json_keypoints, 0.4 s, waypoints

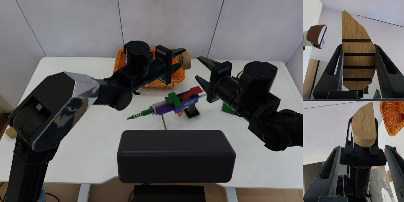R 369 -109 289, 85 49 -19, -19 -6 -98, 60. L 442 -64 268, 63 -76 -12, 23 4 97, 41. Camera -39 20 694, 59 1 -80, 1 -100 0
{"right": {"points": [267.5, -167.9, 312.4, 377.0, -106.7, 328.6, 361.8, -111.3, 250.0]}, "left": {"points": [366.3, 27.3, 282.0, 449.3, -63.2, 297.5, 435.5, -65.6, 238.5]}}

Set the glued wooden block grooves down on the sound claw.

{"right": {"points": [282.8, -156.0, 307.2, 392.4, -95.0, 323.9, 377.2, -98.6, 245.6]}, "left": {"points": [366.3, 27.4, 281.3, 447.4, -63.5, 290.6, 437.4, -65.3, 245.5]}}
